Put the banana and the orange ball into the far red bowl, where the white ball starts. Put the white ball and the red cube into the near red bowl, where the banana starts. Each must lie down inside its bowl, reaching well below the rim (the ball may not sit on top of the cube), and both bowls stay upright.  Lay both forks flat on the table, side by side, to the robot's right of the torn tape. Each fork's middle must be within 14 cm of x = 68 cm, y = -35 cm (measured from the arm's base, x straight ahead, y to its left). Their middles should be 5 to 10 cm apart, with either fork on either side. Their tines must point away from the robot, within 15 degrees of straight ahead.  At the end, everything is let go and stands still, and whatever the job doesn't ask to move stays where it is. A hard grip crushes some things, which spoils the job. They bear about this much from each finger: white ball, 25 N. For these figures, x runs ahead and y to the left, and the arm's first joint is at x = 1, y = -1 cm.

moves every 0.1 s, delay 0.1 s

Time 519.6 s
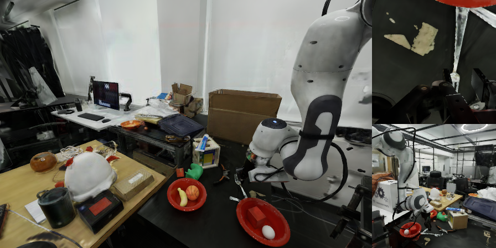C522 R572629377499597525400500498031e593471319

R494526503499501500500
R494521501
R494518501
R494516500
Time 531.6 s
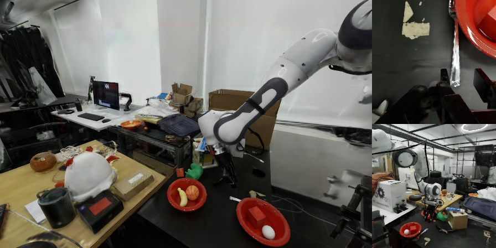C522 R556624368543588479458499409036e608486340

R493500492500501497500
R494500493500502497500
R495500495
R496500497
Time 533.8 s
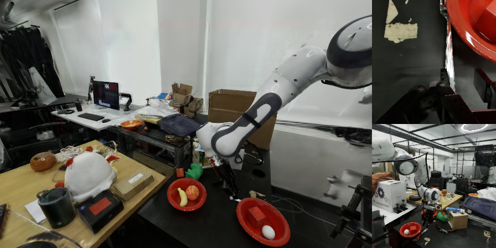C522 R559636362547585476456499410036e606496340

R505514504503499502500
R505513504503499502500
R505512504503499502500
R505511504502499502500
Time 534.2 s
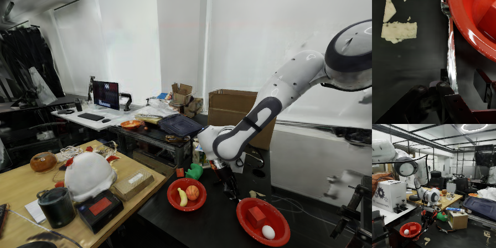C522 R560639362546585476456499410036e606497340

R505511503502499502500
R505512503502498502500
R504510504502498502500
R503508504503498502500
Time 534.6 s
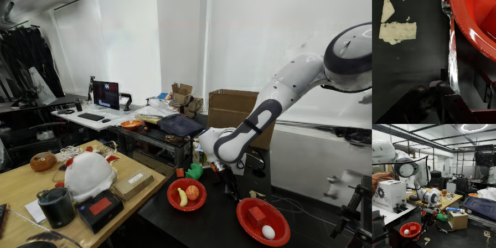C522 R561641362547585476455499410036e606498340

R502506505503499502500
R502504505503499502500
R502504505502499502500
R502503505502498502500
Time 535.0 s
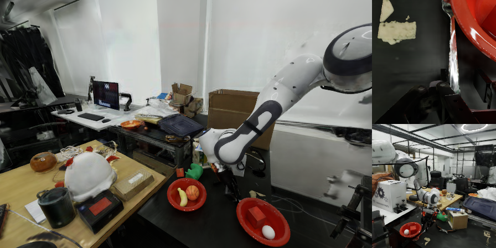C522 R561642362546586476455499411036e606499341

R503503503
R503501501
R502499500501499500464
R502499500500499500464
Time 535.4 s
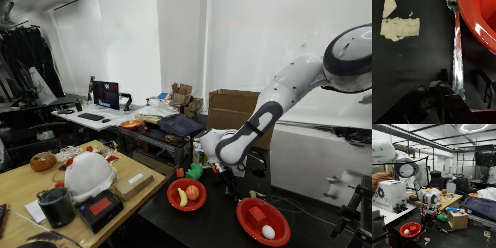C522 R561643363545586478456500410035e606499341

R502499499500499500466
R501500497500500500476
R501500497500500500485
R501500497500500500485
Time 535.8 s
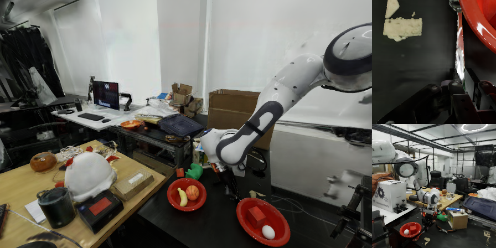C522 R561643363545586478457500410014e606498341

R501500498500500500485
hold
hold
hold
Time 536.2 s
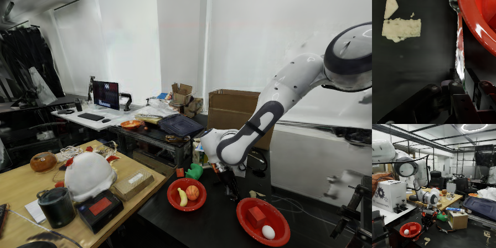C522 R561643363545587478457500410014e606498341

R505496507
R510492515
R517489527
R522486535
R522477538
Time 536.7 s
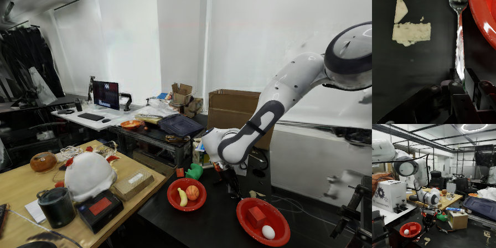C522 R565642368546586479456502410014e608497342

R521470538
R518467532498505501490
R516465525497511500490
R514470516496518500490
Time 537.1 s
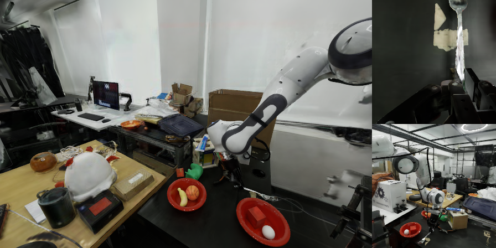C522 R571636379543587479452503413014e613493344

R513475512496523500490
R511480511497527499490
R511484511497528499490
R509486512497529499490
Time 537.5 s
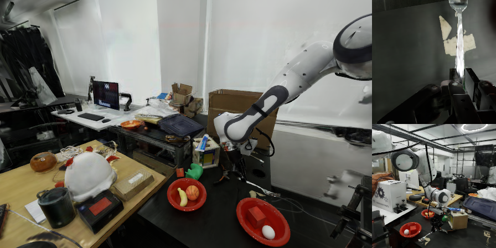C522 R576631383536588468432501426014e618491346

R509487513497529499490
R508487514497529499490
R508488514497529499490
R507489514497529499490
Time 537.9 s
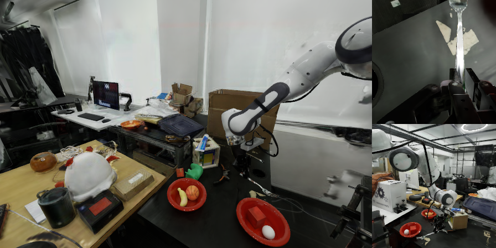C522 R579630387527588460416501446014e623491348

R507489515497530500490
R506490515497530500490
R506491516497529501490
R505493517498529501490
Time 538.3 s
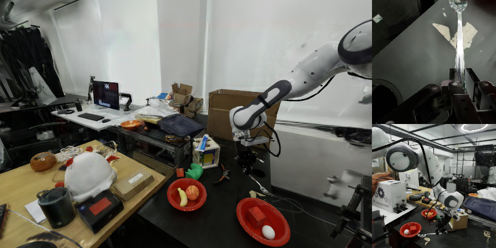C522 R584629391513587452403501476014e629491351

R504493518498529501490
R504494517499529501490
R504494517499529502490
R505494516499529502490
